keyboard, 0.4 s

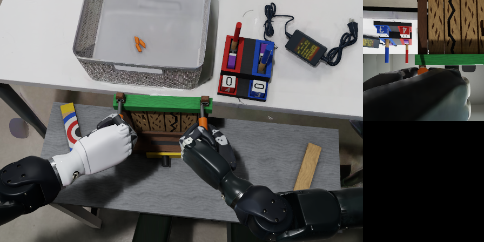R 42 729 271, 4 47 88, -100 -1 5, 15, tips -29 90 166, -31 131 175, -32 98 117, -51 101 113, -69 103 108. L -122 729 276, 5 49 87, 100 -1 -5, 15, tips -12 101 167, -14 138 177, 0 104 118, 20 108 119, 38 109 119. Camera 875, 0 93 36, 100 0 0

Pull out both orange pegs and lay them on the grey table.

R> d1 f3 s8 x15 L> a2 f3 s8 x15
